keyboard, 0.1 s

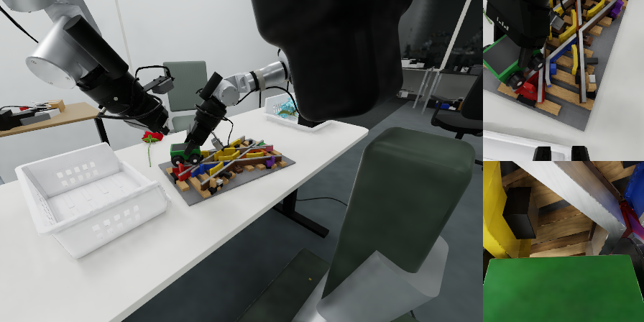R -206 352 755, -59 79 -13, 22 0 -98, 72. L -211 205 548, 33 79 52, 85 0 -53, 16. Camera 447, 0 48 88, 100 0 0

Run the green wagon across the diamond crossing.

R> a1 s1 x6 L> x1
